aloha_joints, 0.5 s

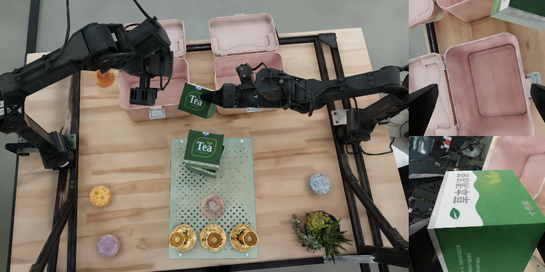R joints -9 84 45 21 3 68, 85 -19 221, 22 93 -29, 31 -35 -89, 73. L joints 19 97 104 -74 -8 34, 147 114 268, 25 -32 -91, -93 17 -32, 81. Camera -258 20 1020, 28 -1 -96, -9 -100 -1
[0.334, 1.690, 1.807, -1.298, -0.134, 0.592, 1.00, -0.164, 1.471, 0.791, 0.370, 0.057, 1.195, 0.91]

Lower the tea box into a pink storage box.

[0.334, 1.690, 1.808, -1.298, -0.134, 0.592, 1.00, -0.457, 1.832, 1.313, -0.009, -0.403, 1.115, 0.71]
